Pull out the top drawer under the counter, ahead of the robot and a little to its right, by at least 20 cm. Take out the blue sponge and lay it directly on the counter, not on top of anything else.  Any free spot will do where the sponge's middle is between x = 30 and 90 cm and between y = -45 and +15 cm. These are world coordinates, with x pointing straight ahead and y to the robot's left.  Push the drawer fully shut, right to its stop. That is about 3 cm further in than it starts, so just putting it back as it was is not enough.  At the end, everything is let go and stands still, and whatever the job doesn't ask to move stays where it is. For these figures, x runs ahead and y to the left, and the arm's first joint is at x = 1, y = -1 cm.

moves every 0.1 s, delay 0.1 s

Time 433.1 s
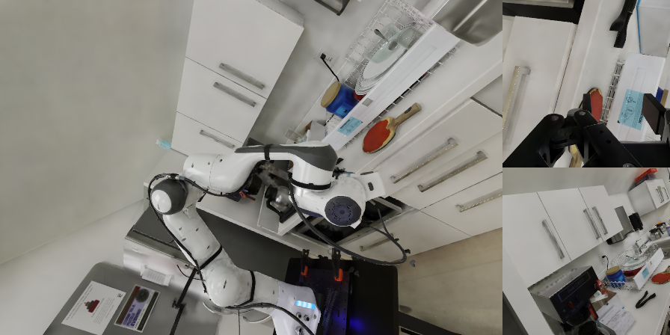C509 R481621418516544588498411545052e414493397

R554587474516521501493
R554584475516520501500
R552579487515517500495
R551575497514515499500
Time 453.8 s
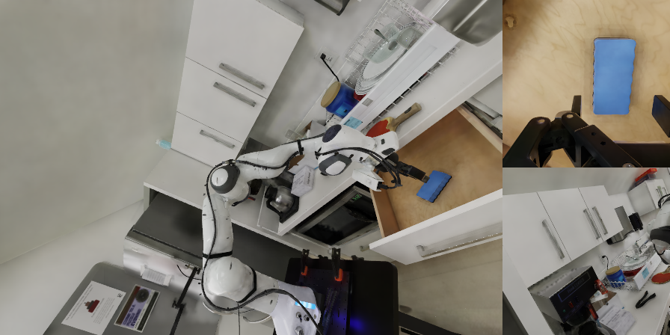C509 R501664409500600499488501599074e413525436

R512556501
R513543500
R513534499
R513522500
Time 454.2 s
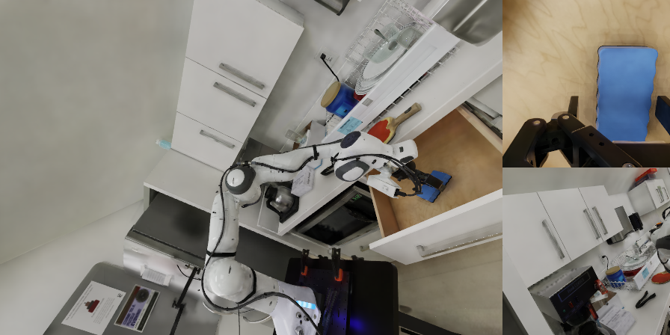C509 R501679409498600498488502599075e417537435

R512513500
R511507501
R510505501
R509504501
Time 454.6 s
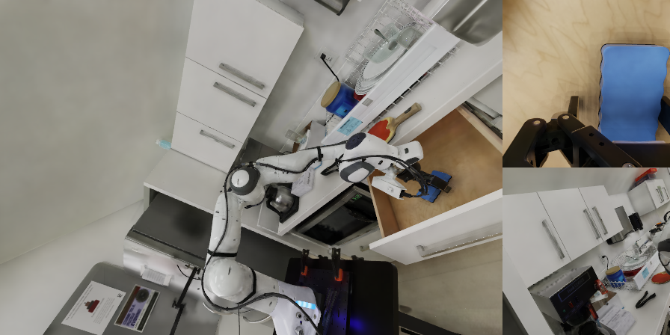C509 R502682409498600497488502599075e418540434

R509505500
R507504500501500498460
R505504499501500499460
R502502499500500500460
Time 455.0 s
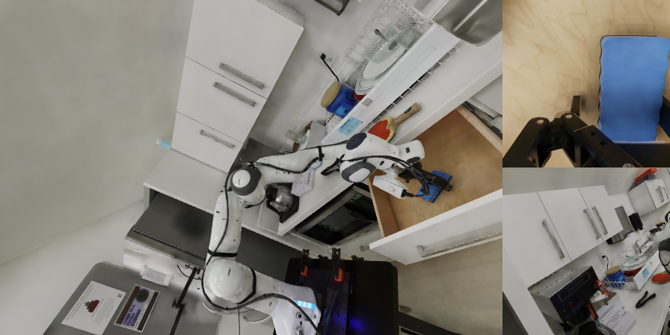C509 R504683410500600499489501599061e419540433

R500503499500499500460
R497504497499500500460
R496505496499500500460
R496505496499500500460
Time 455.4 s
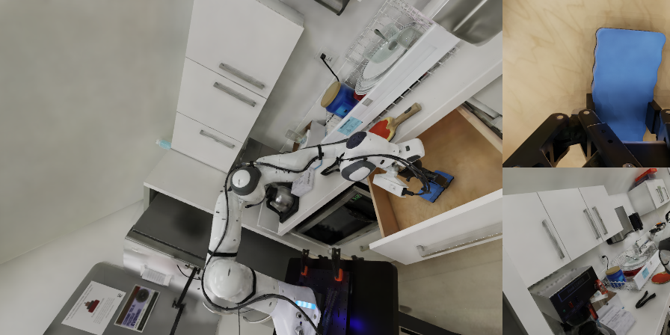C509 R505682410500600499489501599047e420540432

R496505496499500500460
R496505496
R496505496
R496505496
R496505496
R496505496
R496505496
R496505496
R496505496
R496505496
R496505496
R496505496
R496505496
R496499496499499500490
R496493496
R496476496501496500490
R496459497502495499490
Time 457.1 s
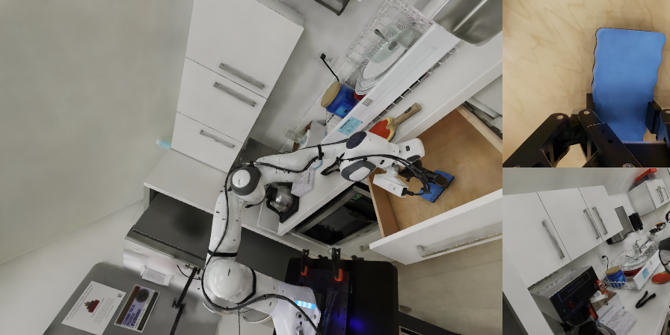C509 R505682410501600499489501599047e419539432

R494433499504492499490
R491412502505490499490
R474404511506489499490
R455404521507489501490
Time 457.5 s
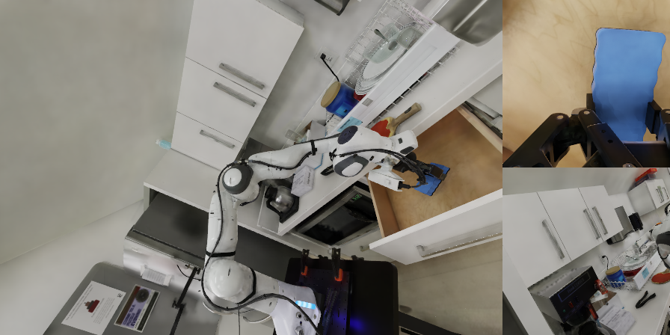C509 R510665408506600501482500598047e416527432

R430418533507490502490e448401496
R414432540506490503490e441405493
R404442542506490503490
R401448542505491503490
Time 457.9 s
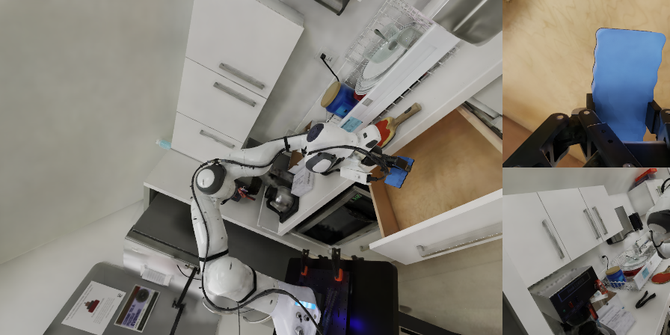C509 R500647417508600506475496597047e407508432

R406452542505490502490
R413454542504490502490
R435463548502488503490
R455471554500487504490
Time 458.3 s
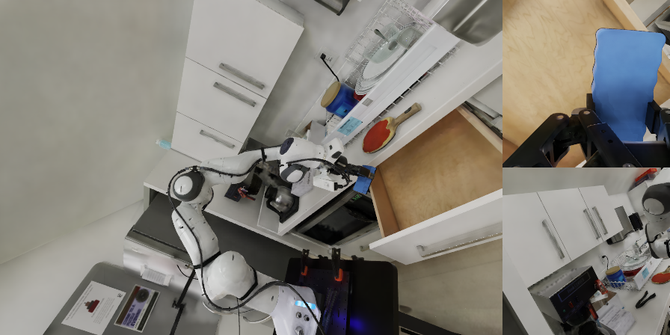C509 R480635431508599509466494594047e392492431

R483482561498486504490
R504491565495485505490
R519498568493484506490
R529505570491483505490e513540532
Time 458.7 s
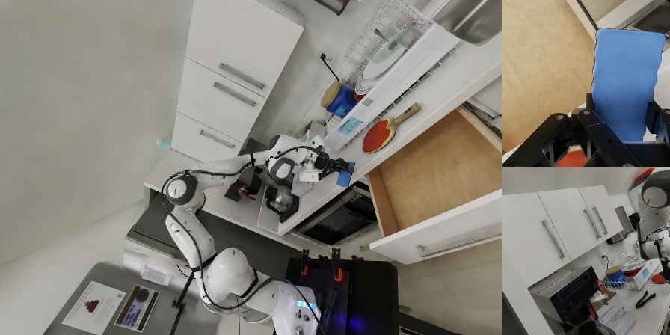C509 R477628454505599510451494587047e386490433

R530513562490484505490e518546532
R527520555491486505490
R519531536492490505490
R513538521494494504490
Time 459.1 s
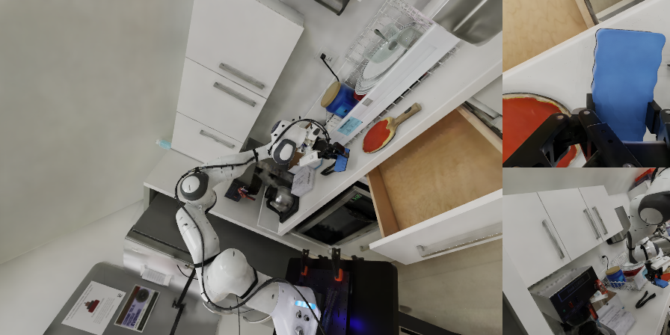C509 R486630473503600504438499579047e389501440

R505536508495496504490
R500531502496498504490
R497517500497499504490
R496507501499500503490
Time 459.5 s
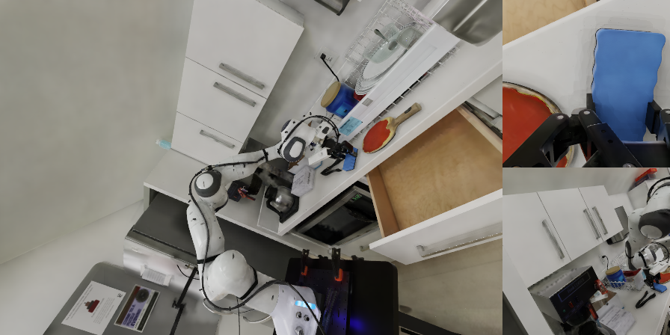C509 R489641475502600500436501577047e393509444

R494500502499500503490
R492500501499500503490
R492500501499500503490
R492500500499500503490
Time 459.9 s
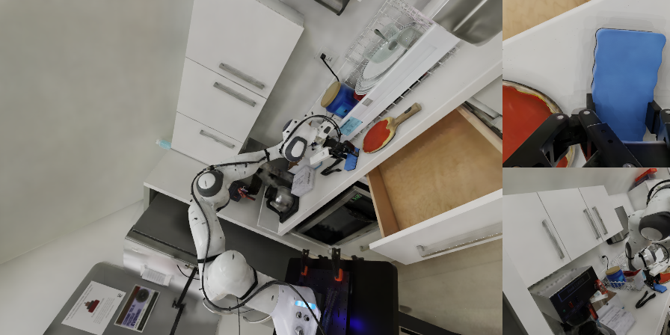C509 R490641475503600500436501577047e394511444

R492500500499500503490
R494500499
R495500499
R497500498
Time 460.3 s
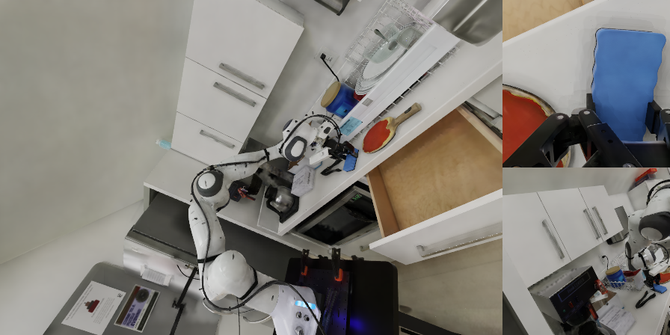C509 R488641476500600500436500577047e394511444

R498500498
R498500498
R499500498
hold
